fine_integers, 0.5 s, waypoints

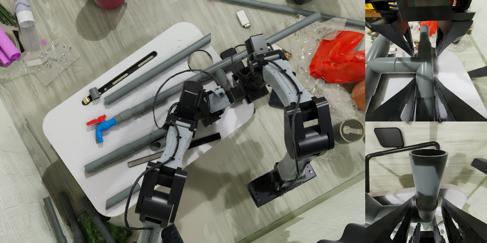R 300 -252 17, -1 27 -96, -100 0 1, 55. L 301 -181 20, 0 -76 -65, -100 0 0, 33. Camera 151 42 1285, 12 -7 -99, -46 -89 0
30043,-25242,1716,-20756,20769,2993,5527,30095,-18073,1964,17006,-17087,7884,3316

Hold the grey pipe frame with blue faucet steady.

30001,-25390,1747,-20729,20884,2920,1269,30153,-18100,2054,17005,-17087,7884,4820
